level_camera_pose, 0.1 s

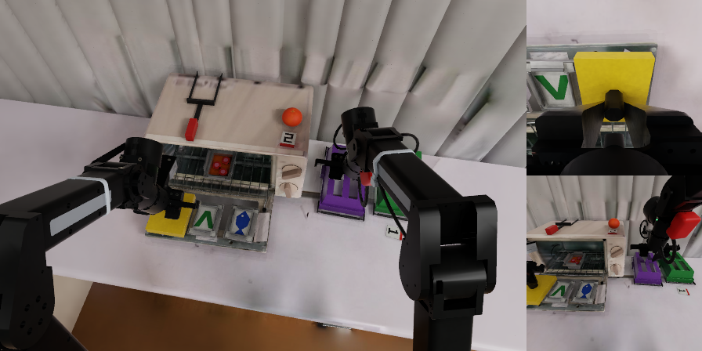R 204 707 447, 8 93 35, -98 1 20, 31. L -212 693 355, 5 95 31, -99 0 16, 22. Camera 793, 0 84 53, 100 0 0
R551677362508593535402501520031 L447673339505595531401500516022

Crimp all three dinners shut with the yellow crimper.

L449666337505595532401500517012
